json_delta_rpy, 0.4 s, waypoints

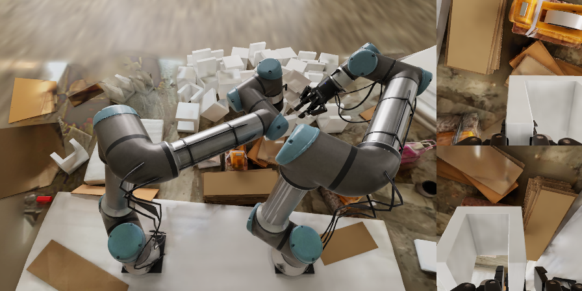R 479 -332 417, -15 59 -80, -97 -26 0, 36. L 455 -241 369, 9 -28 -95, 96 27 1, 20. Camera -192 13 1129, 57 -2 -82, 0 -100 2

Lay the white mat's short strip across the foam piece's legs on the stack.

{"right": {"position": {"x": -78.0, "y": -111.6, "z": -78.1}, "rotation": {"roll": -2.1, "pitch": 0.7, "yaw": 0.0}}, "left": {"position": {"x": 0.0, "y": 0.0, "z": -0.1}, "grip": 0.00}}
